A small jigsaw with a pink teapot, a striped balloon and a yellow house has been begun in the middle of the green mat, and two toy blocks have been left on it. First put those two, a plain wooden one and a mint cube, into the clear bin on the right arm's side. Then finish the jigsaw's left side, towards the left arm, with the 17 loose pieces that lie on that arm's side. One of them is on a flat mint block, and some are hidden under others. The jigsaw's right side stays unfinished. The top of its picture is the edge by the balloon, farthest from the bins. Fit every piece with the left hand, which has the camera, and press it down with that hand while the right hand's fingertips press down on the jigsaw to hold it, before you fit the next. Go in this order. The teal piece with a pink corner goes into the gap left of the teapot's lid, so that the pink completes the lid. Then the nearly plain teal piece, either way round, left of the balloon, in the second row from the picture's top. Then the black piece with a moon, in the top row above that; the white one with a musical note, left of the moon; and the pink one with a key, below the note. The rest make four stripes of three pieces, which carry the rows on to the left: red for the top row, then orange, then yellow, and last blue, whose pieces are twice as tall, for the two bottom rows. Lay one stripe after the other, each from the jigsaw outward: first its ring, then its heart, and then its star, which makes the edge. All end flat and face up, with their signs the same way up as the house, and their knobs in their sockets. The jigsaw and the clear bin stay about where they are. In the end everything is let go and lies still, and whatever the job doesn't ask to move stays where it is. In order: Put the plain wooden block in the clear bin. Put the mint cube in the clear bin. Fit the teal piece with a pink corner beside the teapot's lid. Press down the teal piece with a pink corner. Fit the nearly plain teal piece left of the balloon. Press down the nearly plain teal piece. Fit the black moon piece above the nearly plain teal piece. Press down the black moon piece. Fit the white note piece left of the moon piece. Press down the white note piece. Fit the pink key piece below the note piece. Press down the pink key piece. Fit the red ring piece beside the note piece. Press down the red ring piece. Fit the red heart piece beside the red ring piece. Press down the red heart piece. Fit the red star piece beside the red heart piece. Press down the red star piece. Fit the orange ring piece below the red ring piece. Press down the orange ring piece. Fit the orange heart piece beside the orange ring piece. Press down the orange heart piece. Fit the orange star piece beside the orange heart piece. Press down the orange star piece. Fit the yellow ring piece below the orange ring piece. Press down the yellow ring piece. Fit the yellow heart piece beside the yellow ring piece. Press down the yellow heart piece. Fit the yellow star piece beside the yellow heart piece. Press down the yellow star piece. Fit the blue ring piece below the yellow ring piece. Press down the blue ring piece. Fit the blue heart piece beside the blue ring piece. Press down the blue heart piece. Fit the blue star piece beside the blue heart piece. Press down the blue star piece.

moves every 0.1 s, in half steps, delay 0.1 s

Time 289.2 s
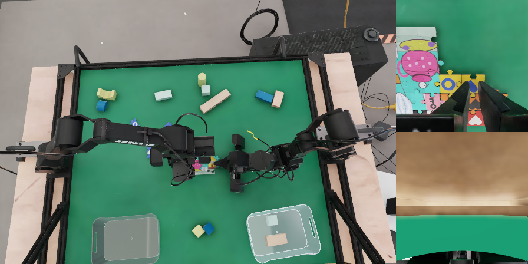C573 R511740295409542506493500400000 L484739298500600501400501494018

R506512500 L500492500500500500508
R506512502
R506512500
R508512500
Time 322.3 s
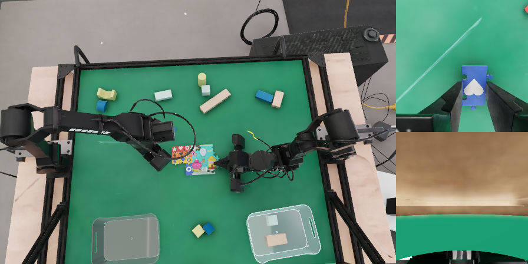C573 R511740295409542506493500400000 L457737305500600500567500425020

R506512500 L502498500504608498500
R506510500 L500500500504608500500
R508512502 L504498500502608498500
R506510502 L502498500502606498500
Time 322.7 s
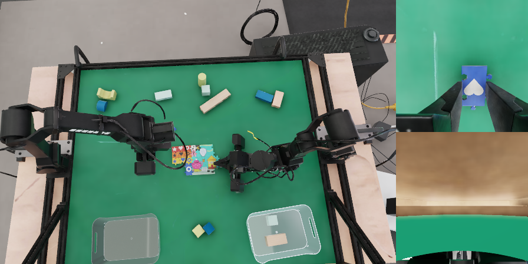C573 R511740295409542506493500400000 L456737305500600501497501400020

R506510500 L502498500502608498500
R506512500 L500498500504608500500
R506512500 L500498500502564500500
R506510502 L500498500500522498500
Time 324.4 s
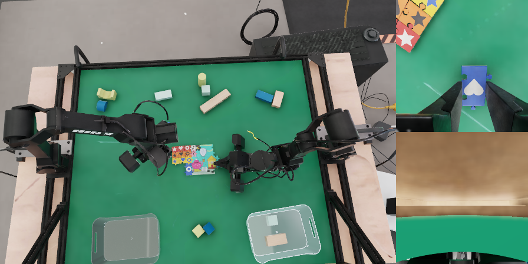C573 R511740295409542506493500400000 L461737304501600501424502435020

R506512500 L592502457502566500500
R506510500 L591504451502568500500
R508512502 L579510450502562500500
R508512502 L562510457500550500500
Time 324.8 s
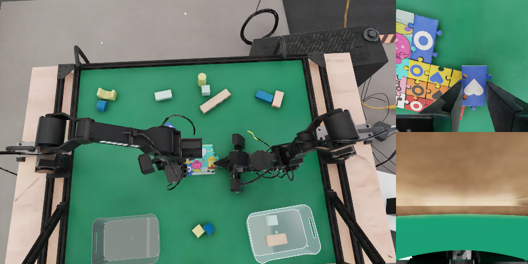C573 R511740295410542506493500400000 L476738297501600501405502469020

R506512500 L536508472500532500500
R506512500 L513504489500512500500
R506510500 L502502496
R508512502
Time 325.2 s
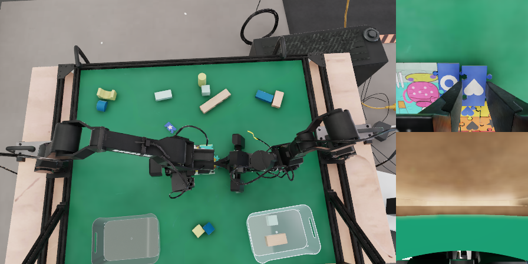C573 R511740295409542506493500400000 L484739290501600501400501494020

R508512500
R506512498
R506512500
R506510500
R508512500
R506512502
R506512500
R506510502
R508512500 L500504500500502500500
R506510502 L502510502500504502500
R506512500 L502510502
R506512502 L502504502
R508512500
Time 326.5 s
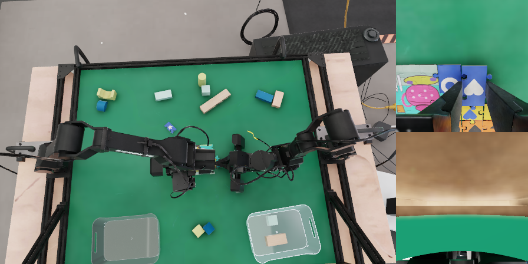C573 R511740295409542506493500400000 L485741291500600501400501495020

R508512498
R506510500
R506512500
R506512502
R508512502
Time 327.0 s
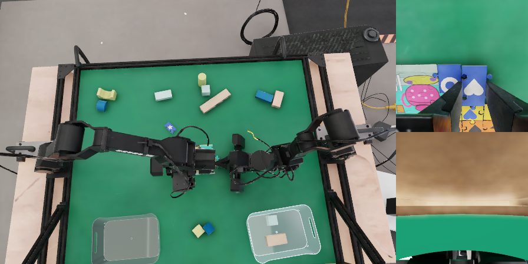C573 R511740295409542506493500400000 L485741291500600501400501495020

R508512500
R506512500 L500500500500502500514
R506510500 L500500500500502500507
R508512502
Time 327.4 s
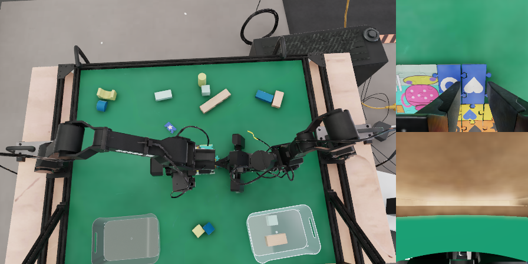C573 R511740295409542506493500400000 L485741291500600501400500496027

R508512500
R506512500
R506512500
R506510502
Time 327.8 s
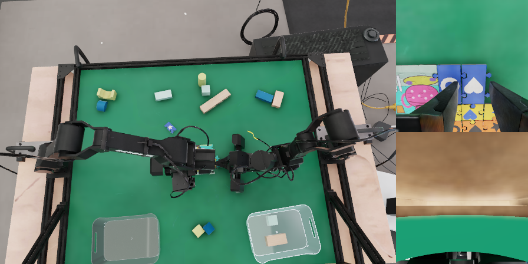C573 R511740295409542506493500400000 L485741291500600501400500496028

R508512500 L500496500
R508512502 L500492498
R506510500 L502494500500500498472
R506510502 L502498500500500498472
R506510502 L500504500500500500485
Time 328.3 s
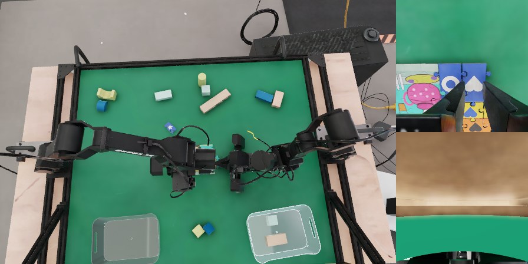C573 R511740295409542506493500400000 L485740291501600501400501496008

R506510500 L500508500
R506510500 L498510502
R508512500 L496510502
R506512500 L496510502
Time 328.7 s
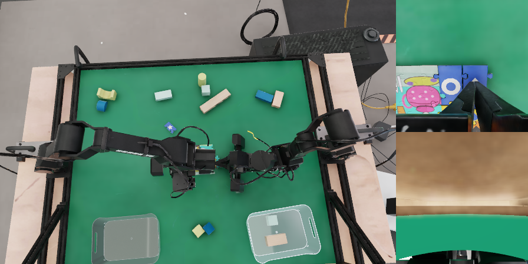C573 R511740295410542506493500400000 L485741291501600501400501496000

R506512500 L496510500
R506510502 L496508500
R508512500 L496508502
R508512500 L496508502
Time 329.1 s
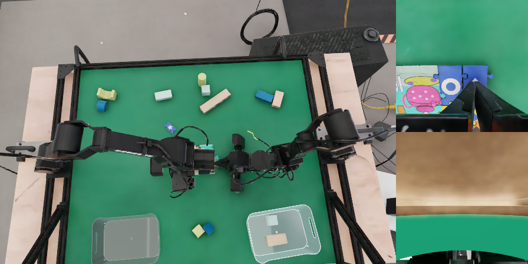C573 R511740295409542506493500400000 L485741291502600501400502496000

R506512500 L498506502
R506510500 L496508500
R506512500 L498506502
R508512500 L496508500
R508512500 L496508502
R506512500 L500498500
R506512500 L500490500
R506510500 L500480500500500502535
R508512502 L496472502500500500535
R508512500 L498480502500500500527
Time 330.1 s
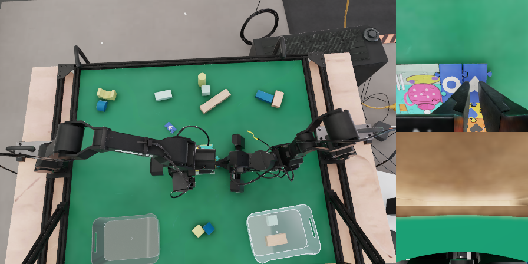C573 R511740295409542506493500400000 L485739291501600501400501496018

R506510500 L500492500500500500507
R506512500 L500498500
R506512502
R506510500
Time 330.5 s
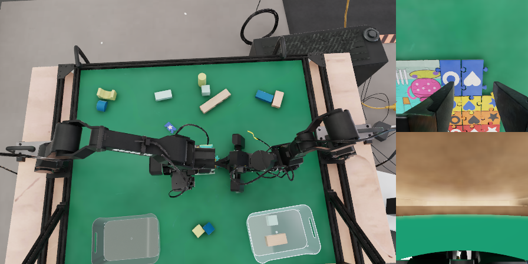C573 R511740295409542506493500400000 L485737291501600501400501496035

R508512502
R508512502
R506512502
R506512500
R506510500
R508512500
R508512502
R508512500
R506512500
R506510500 L499502524500486500500
R506510502 L488502581500454500500
R508512502 L470504647500418500500
R506514500 L448506677498398500500
R506512498 L439506661498406500500
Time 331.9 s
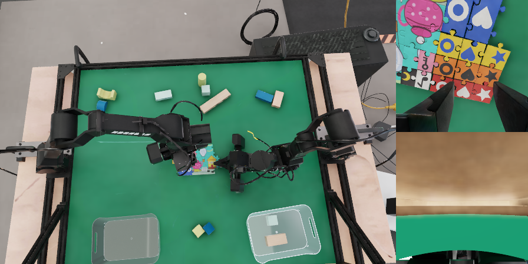C573 R511740295410542506493500400000 L482738305500600501405501468035

R506512500 L452504606500434500500
R508512502 L480500543500472500500
R508512502 L496500506
R506512500
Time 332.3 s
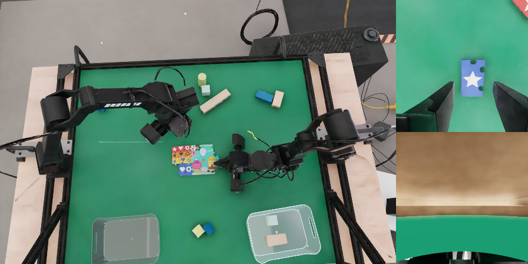C573 R511740295409542506493500400000 L473739328500600501431501428035

R506512498
R506510500
R508512502
R508512502
R506510500
R506512500
R506512500
R508512502
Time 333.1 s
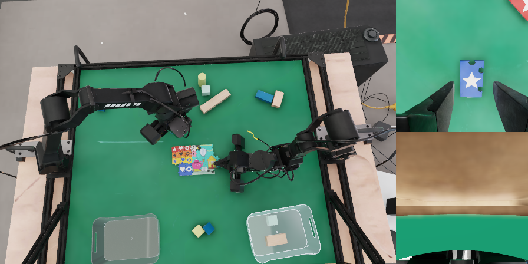C573 R511740295410542506493500400000 L473738328500600501430501428035

R506510502
R506510500
R506512500 L502504502
R508512500 L502508500
R506512502 L502510500
R506510502 L502510500
R506512500 L500510500
R506512498 L500512498
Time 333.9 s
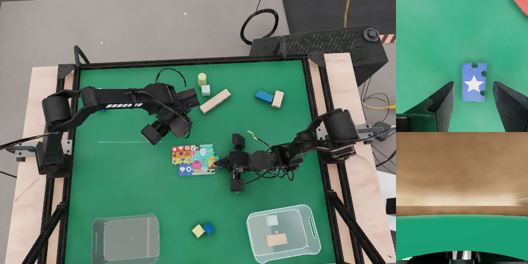C573 R511740295409542506493500400000 L473740328500600501430501428035

R506510500 L502512500
R508512500 L502510500
R508512502 L500504498
R506512500
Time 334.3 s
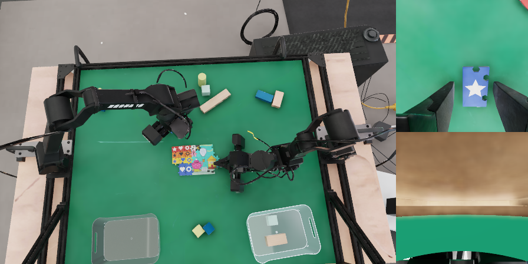C573 R511740295409542506493500400000 L474742328500600501430501428035

R506512502
R508512500
R508512500
R506512500
R506510500
R506512502
R508512500
R508512502 L498502500500502500481
R506512502 L500500502500500500481
R506512502 L500500500500500500488
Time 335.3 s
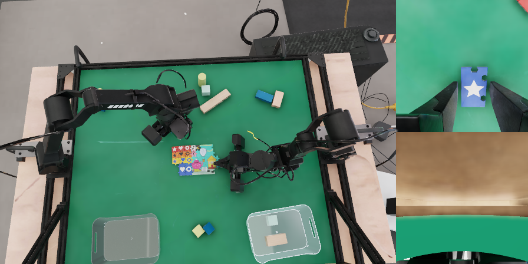C573 R511740295409542506493500400000 L473742328500600501430501429025

R506512500 L500500502500500500495
R508512500 L498502500500500500495
R508512498 L500500500500500500495
R506512500 L500484500500484500505
R506510500 L502464502500468500500
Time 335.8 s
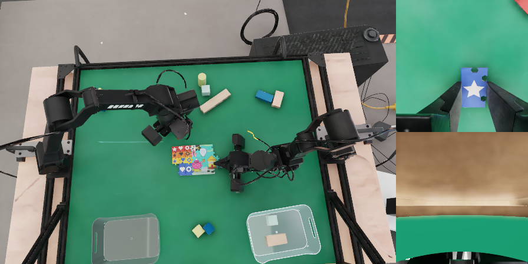C573 R511740295409542506493500400000 L474742328500600501431501428022

R508512500 L500472502498436500500
R508512500 L500486500498414498500
R506512500 L500498500498402500500
R506512502 L502498500496400500500
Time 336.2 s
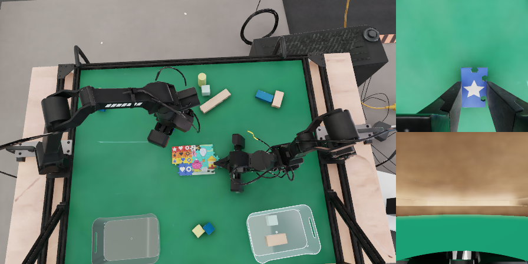C573 R511740295409542506493500400000 L473738328500600501471501404022

R508512500 L502496500496402498500
R508512502 L502496502498402498500
R506512500 L502498500498402500500
R506510500 L502498500498400500500
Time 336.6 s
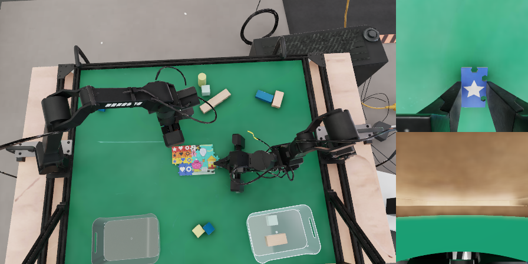C573 R511740295409542506493500400000 L473738328499600500538501408022

R506512500 L502498500496400500500
R508512500 L500498500496402500500
R508512502 L500498500496402498500
R508512500 L500498500498402500500
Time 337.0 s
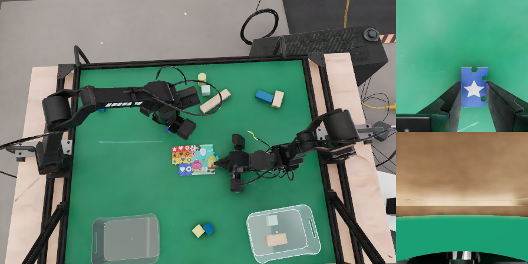C573 R511740295409542506493500400000 L474738328499600500588501453022

R506512502 L502498500498440500500
R506510500 L502496502500480498500
R506510502
R508512500
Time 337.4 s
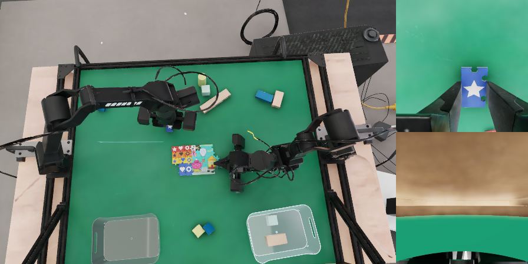C573 R511740295409542506493500400000 L474738328499600499599500486022

R506512500
R506512498
R506510500
R508512500
R508512500
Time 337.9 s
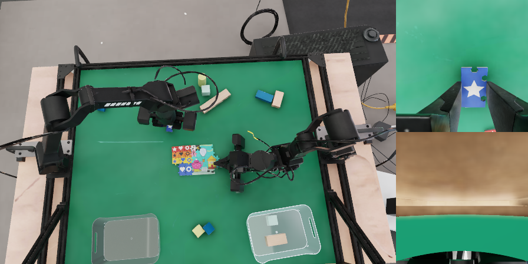C573 R511740295409542506493500400000 L474738328500600499599500486022

R506512500
R506512502 L505500490500498500500
R508512502 L514502463500494500500
R508512500 L522504427498490500500
R506510500 L526506399498484500500
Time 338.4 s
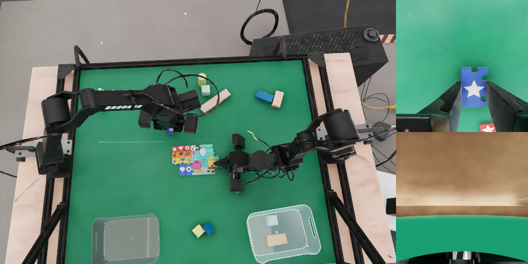C573 R511740295409542506493500400000 L476738323500600500599500488022

R506512500 L523506381498482502500
R506510500 L515508379498480502500
R508512500 L508506386498482500500
R506512500 L501506408498486500500
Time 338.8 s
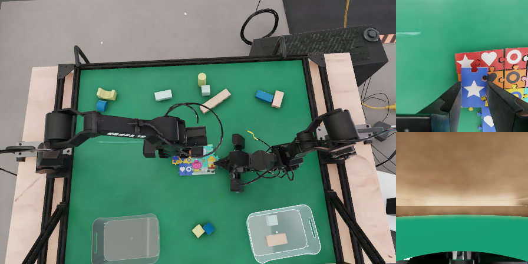C573 R511740295409542506493500400000 L480739300500600499600500500022

R506512500 L499504442498492502500
R506512500 L499502478
R508512500 L498502496
R508510500 L498504500
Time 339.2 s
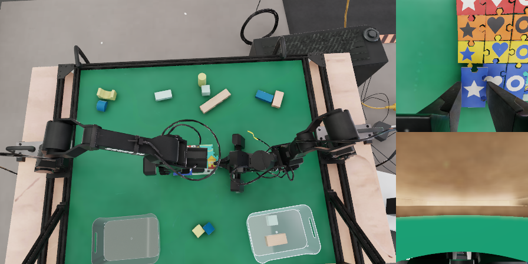C573 R511740295409542506493500400000 L480739290500600499600500506022

R508512502
R506512500
R506512500
R506510500
R508512500
R506510500
R506512500 L498504500
R506512500 L498506498
